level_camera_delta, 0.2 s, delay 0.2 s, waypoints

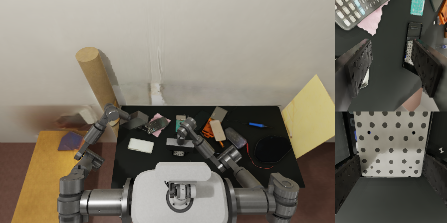R 90 1298 484, 0 100 0, 99 0 -11, 66. L -108 1190 613, 65 76 0, 76 -65 -2, 41. Camera 1316, 1 85 53, 100 -1 0

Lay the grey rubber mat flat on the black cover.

R500499502500500501496 L497501500500500500499
